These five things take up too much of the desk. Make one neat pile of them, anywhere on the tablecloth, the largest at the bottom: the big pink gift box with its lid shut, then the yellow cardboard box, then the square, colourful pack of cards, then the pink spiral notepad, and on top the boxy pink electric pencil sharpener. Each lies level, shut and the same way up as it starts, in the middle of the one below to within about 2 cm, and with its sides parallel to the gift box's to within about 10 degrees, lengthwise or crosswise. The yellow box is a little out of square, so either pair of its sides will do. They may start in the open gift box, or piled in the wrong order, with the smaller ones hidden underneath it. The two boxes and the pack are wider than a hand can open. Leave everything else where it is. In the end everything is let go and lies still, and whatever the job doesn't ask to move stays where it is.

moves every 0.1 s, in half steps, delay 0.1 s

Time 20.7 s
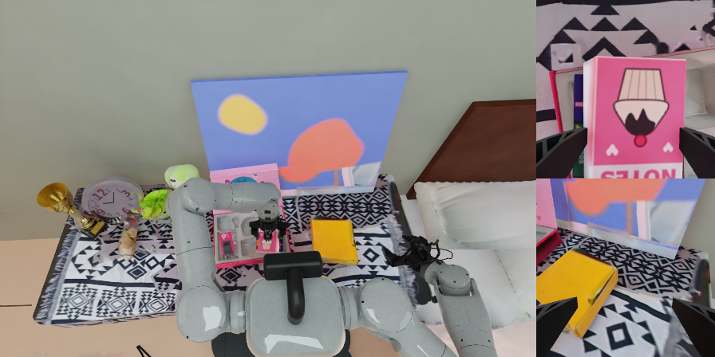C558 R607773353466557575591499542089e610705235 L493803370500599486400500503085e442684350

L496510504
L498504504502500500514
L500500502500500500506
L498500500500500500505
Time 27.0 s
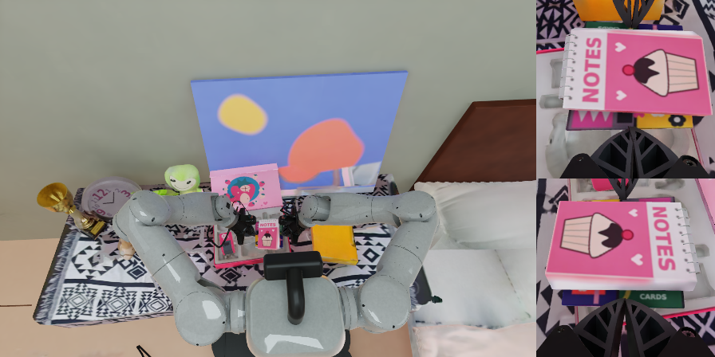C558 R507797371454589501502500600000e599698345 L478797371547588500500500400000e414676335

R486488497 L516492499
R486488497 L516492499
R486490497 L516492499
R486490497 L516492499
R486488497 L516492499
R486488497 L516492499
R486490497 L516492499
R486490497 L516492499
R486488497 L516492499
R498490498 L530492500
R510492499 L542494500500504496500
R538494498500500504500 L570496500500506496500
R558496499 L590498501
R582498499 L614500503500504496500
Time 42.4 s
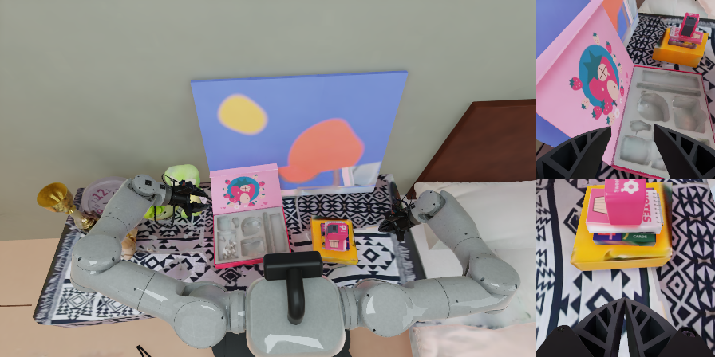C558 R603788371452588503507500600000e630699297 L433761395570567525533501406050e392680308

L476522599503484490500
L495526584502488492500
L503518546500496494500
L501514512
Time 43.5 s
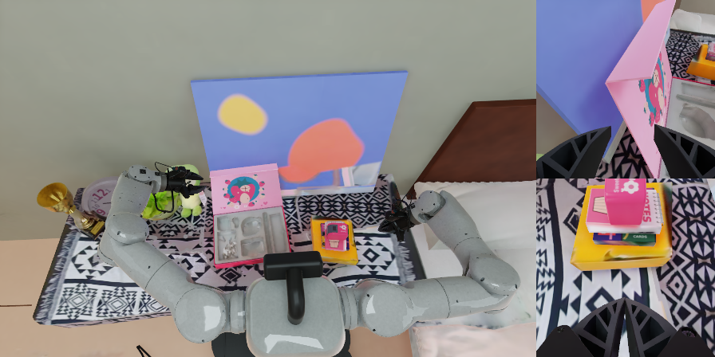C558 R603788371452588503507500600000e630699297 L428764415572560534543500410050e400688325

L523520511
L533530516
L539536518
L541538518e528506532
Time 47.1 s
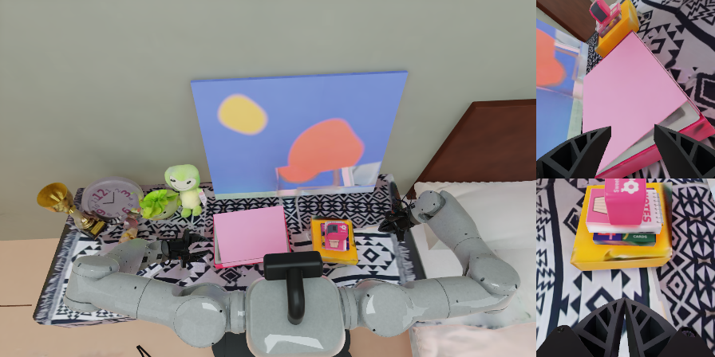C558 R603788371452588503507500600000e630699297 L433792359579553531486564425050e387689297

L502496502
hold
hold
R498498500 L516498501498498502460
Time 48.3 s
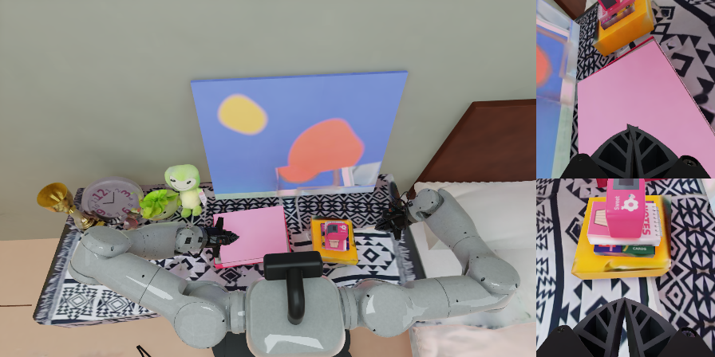C558 R598786371449586502505501600000e630698297 L466788366566570528487546412000e396675312

R480488505 L640488508475496511500
R480488505502498502500 L640488506475496509500e567504584
R480488505502496504500 L640488506474496506500e572514578
R482490505 L640488512474492504500
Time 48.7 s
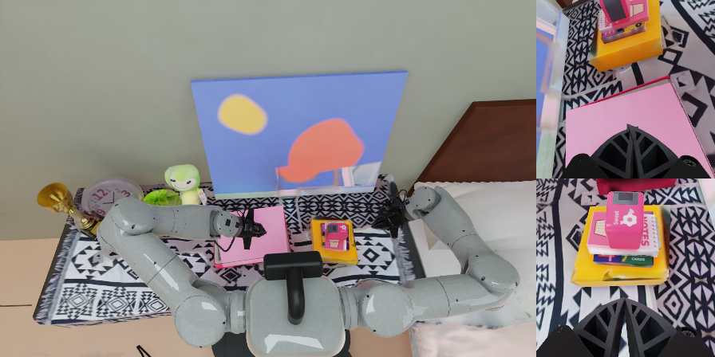C558 R594783372448585502503500600000e630698298 L496784369558580516492526404000e412673331

R482490505500498502500 L639488514476494507500
R480488505500498502500 L636488512476494505500
R480488505500496504500 L631488514476494503500e595524556
R484490505 L608492510480494501500
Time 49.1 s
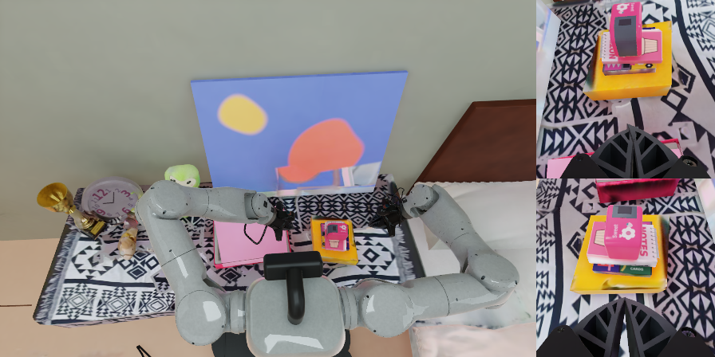C558 R591782373446584501502500600000e630697299 L519782372555583506497510401000e427675343

R490494503 L592494509484496499500
R494496502 L548500505490498501500
R496498500 L518500503
hold
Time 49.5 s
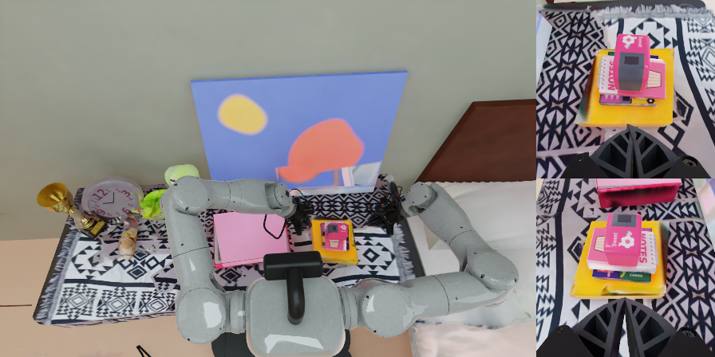C558 R590781374446584500501500600000e629697300 L534780374554584500499500400000e438678348

hold
hold
R498508500 L500510500
R498516500 L502518500
R496538500 L504538498
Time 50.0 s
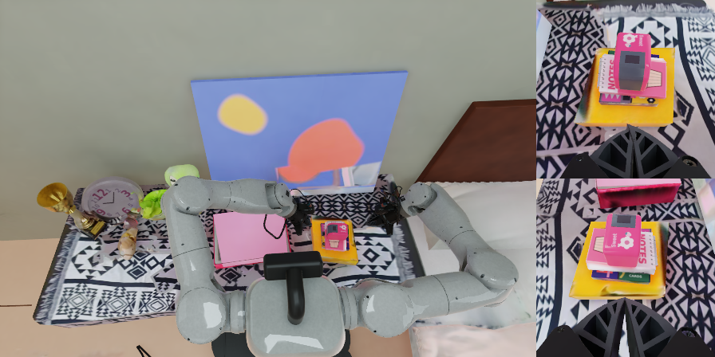C558 R589782374446584500501500600000e629697301 L534782374554584499500500400000e440680349

R496552498 L504552498e529514510
R494568494 L504568496e539522512
R494578496 L504576500
R494582494 L506582498
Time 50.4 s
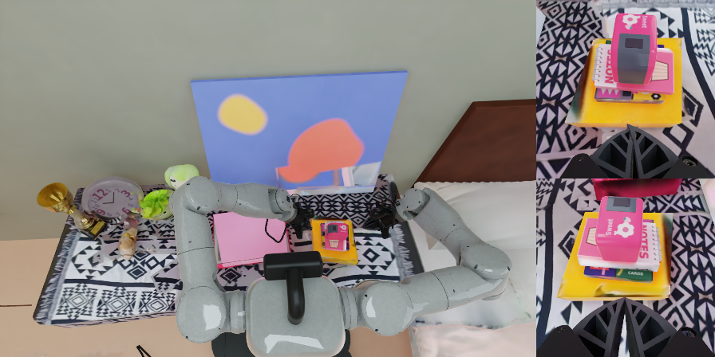C558 R588794374445584501501499600000e627697307 L535794374554584500500500400000e445684351

R496580494 L506582494
R496576494 L506576494e548536509
R494572494 L506572494e552528505
R492560496 L506560498
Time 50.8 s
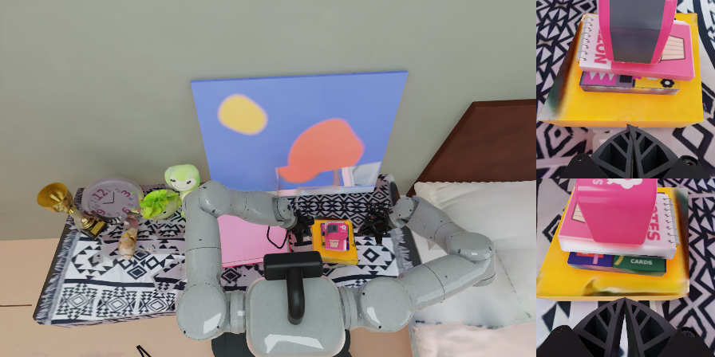C558 R586807374445584501501499600000e625699314 L537807374555584500500500400000e451692352

R492550496 L508550496
R488534497 L514534499
R484524495 L516524497e546502499
R484512497 L516510499e546490499
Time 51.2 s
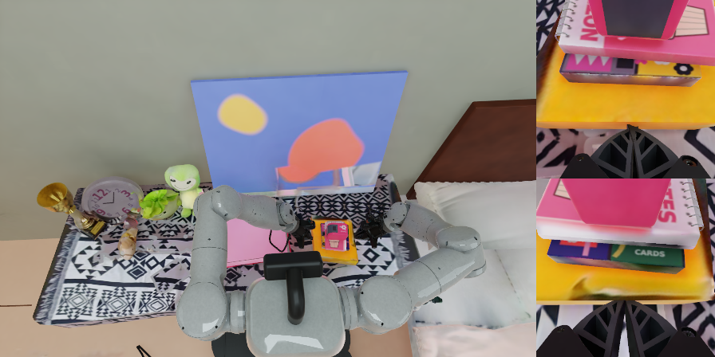C558 R584815374446584500501500600000e622702319 L539816373555584499500499400000e458697353

R484504497 L514502501
R484490497 L514486503
R484480497 L516474501
R486460499 L518454501e522452495
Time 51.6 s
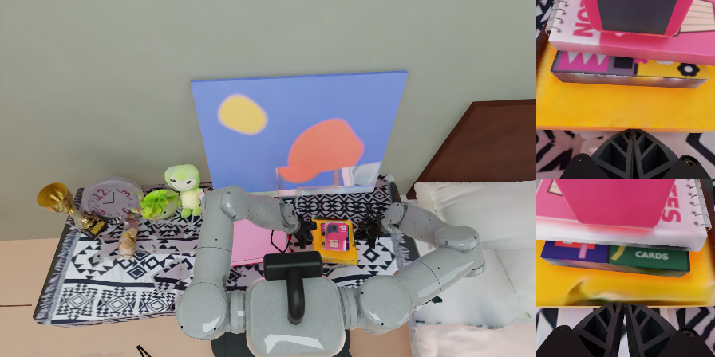C558 R583815373447585500501501600000e622701319 L539816374552585499500499400000e463694352

R488448501 L518440501e522440493
R484444505 L514438503504504496500
R484446505 L514442501502502494500
R486464505 L516460501
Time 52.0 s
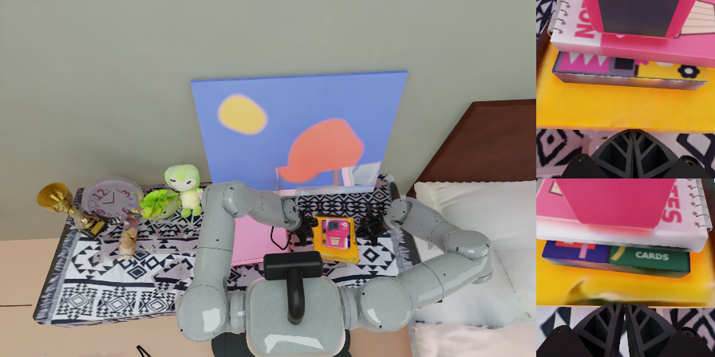C558 R583807373447585500501501600000e624699315 L539808374552585500500500400000e465686352

R488482503 L518478501
R486494501 L516488499
R486494501 L516488497
R486494501 L516488497
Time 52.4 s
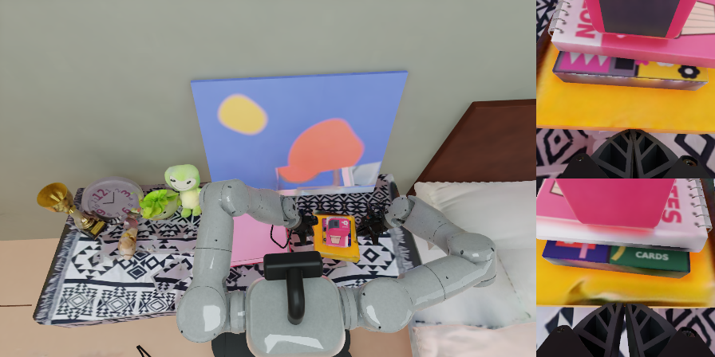C558 R583805373447585500502501600000e625698313 L539805374553585500500500400000e464684351

R486494501 L516490497
R488494501 L518490499
R488494501 L518490499
R488494503 L516488499
R488494503 L516488497
R488494501 L516490497
R488494501 L518490499
R488494501 L518490499
R486494501 L516490499
R476488503 L506484498
R464484504502496504500 L494478498
R439470508502494504500 L470466500502498496500
R419462511502492504500 L450458501502496496500
R397454514502490504500 L428452506500494496500
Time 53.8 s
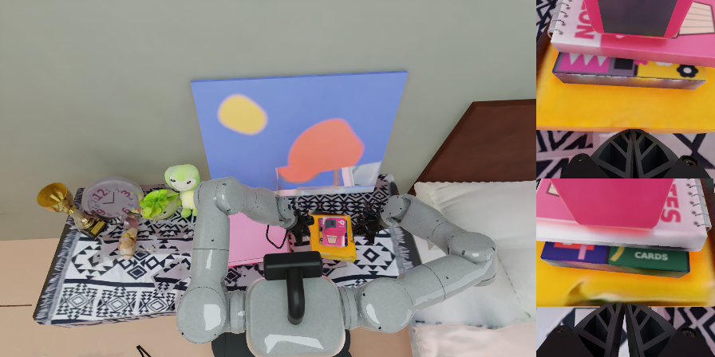C558 R577802374447585499500501600000e625698314 L533802373553585500501500400000e460680351

R387454513502490504500 L418450505500492496500
R379460513504490504500 L409458507502492496500
R377470511502490504500 L410466505502494494500
R373482509500488506500 L406476505502492496500
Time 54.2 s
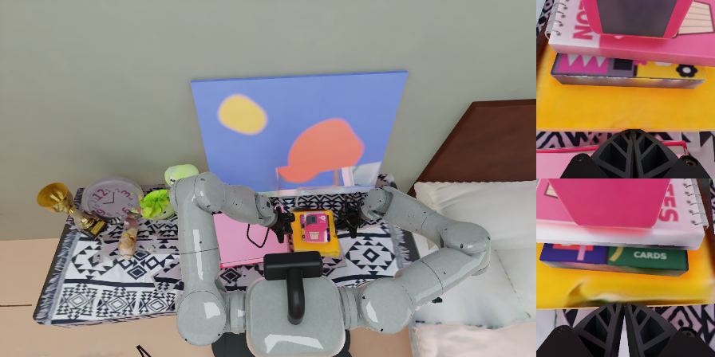C558 R558795377448585498496501600000e621696321 L514796373552585503506499400000e447671347

R373490507500488504500 L404484504502492496500
R376494505500488504500 L406486505502492494500e416494471
R374494505500488504500 L404488504500492496500e412500467
R376494505500488504500 L406488505500490494500
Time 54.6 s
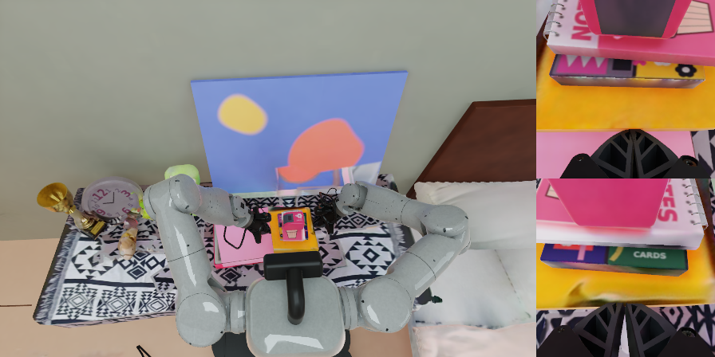C558 R535794379447585494490501600000e612695333 L492795373552585505511500401000e433668342

R375494507502488504500 L405488507502492494500
R375494507500490504500 L406490505502492496500
R375494507500490504500 L405490507502492496500
R383498507500490504500 L413494509502492496500e434510456
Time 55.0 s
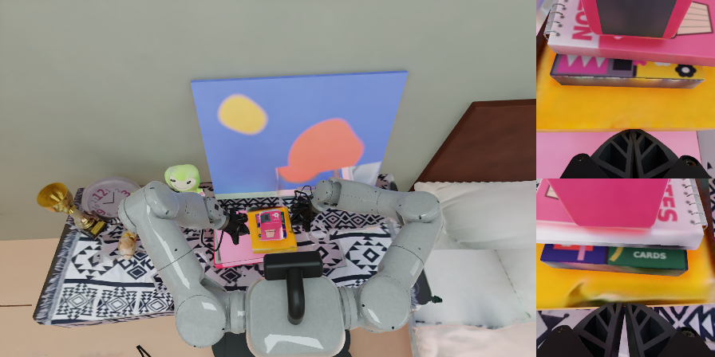C558 R513794381448585491484501599000e599697345 L470795373552585508516499401000e420667336

R390502504500492504500 L419498509504492496500e436518458
R416510501500494502500 L445504511504494494500
R436514498500494504500 L465510508
R462516498 L490514505
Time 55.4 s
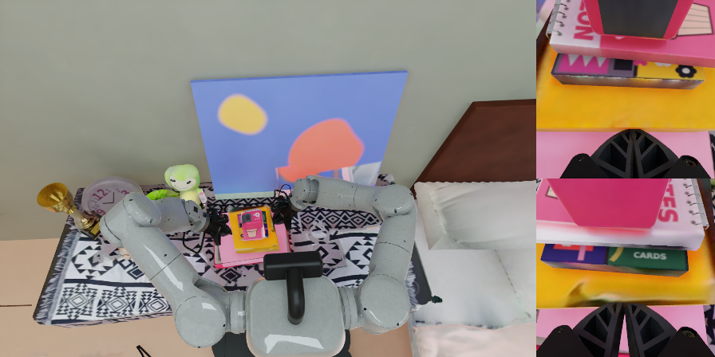C558 R496797383449585489480501598000e585701352 L453797374552585511521500402000e410671330

R474514494 L502514502
R486508497 L508508502
R492504498 L508502504
R502498498 L500496504
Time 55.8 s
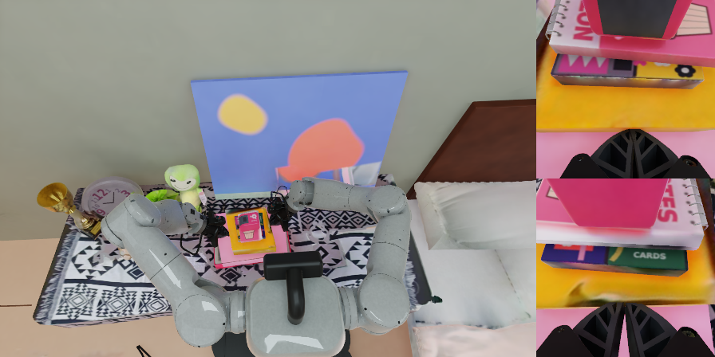C558 R494800383448584489480501598000e583703353 L451800373552585511521500402000e410673330

R510498499 L494494502
R514498499 L488494499
R518500503 L482498499e483502485
R512500503 L486500499e487504487
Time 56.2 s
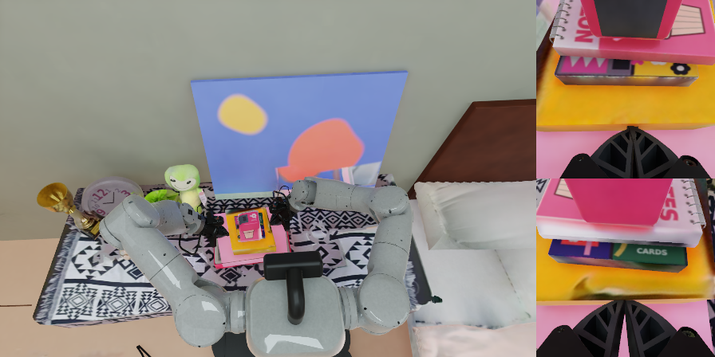C558 R496799383446584488479500598000e584703352 L450800373554584511520500402000e409673329

R506502500 L496498502
hold
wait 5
R506492502 L494492500
R512486503 L488486499
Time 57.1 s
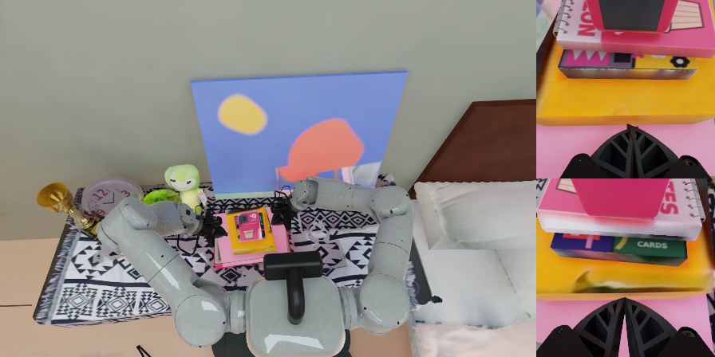C558 R497799383447584488479500598000e585703352 L449799373554584511520500402000e407673328

R524466505 L476468497
R532452508 L468452492
R543432513 L456430495
R551420513 L448416495
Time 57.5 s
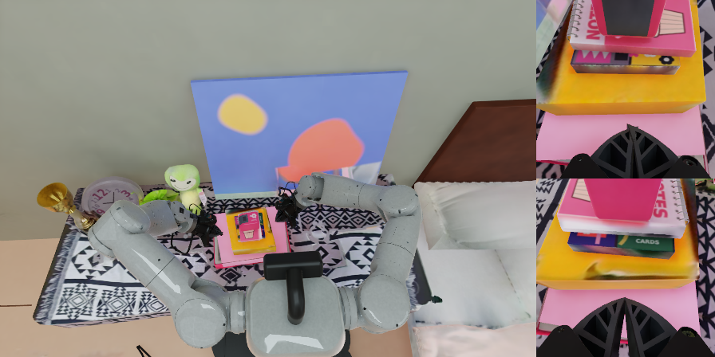C558 R502792384447584488478501598000e590698350 L443792371553584510520499402000e405669322

R553412517502500500540 L444410497502498500540e472458422
R553414517502500500540 L446410497502498500540e475464420
R545426515502502500540 L456420501504498500540
R537438512502502500540 L462434502504498500540
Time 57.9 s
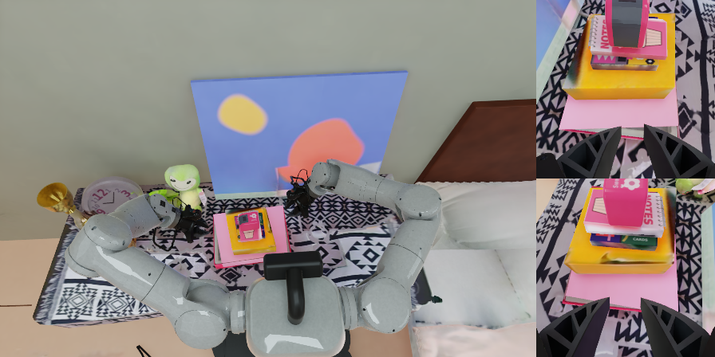C558 R513775387447584488478500598037e598690345 L433776369553584510520499402037e401661310

R520464505500500500537 L478462501502498500536
R506486504500500500522 L492486504502498500522
R500500500500500500507 L498498502502500500507
hold
